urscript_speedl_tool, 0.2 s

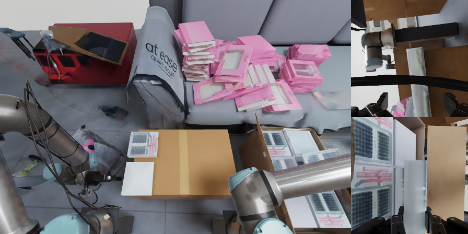R 822 773 196, -85 53 0, -53 -85 0, 33. L -306 860 156, 100 0 -1, 0 99 13, 87. Camera 778, -1 85 53, 100 1 0

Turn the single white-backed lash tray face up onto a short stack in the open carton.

speedl(in_tool([0.000, 0.000, 0.000, 0.00, 0.00, 0.00]), a=5) # right
rq_move(255) # right
speedl(in_tool([-0.001, 0.017, 0.043, 0.00, 0.00, -0.10]), a=5) # left
rq_move(76) # left
